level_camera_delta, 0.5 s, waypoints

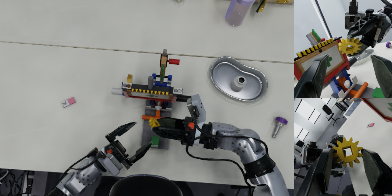R 27 771 163, -98 9 20, 19 78 60, 40. L -15 782 142, 79 -32 51, 61 41 -68, 61. Camera 925, 0 96 29, 100 0 0

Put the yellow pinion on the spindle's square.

R498497500502499500460 L500500500500500500501
